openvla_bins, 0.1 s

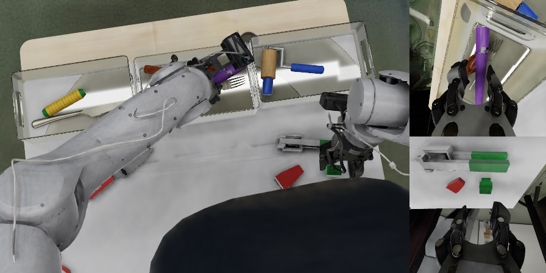R 273 63 1029, -10 48 87, 99 7 8, 54. L 16 -130 1096, 24 -24 94, 54 84 7, 39. Camera 1117, 0 -16 -99

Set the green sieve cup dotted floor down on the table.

129 128 129 129 129 128 114 128 128 124 128 128 128 84
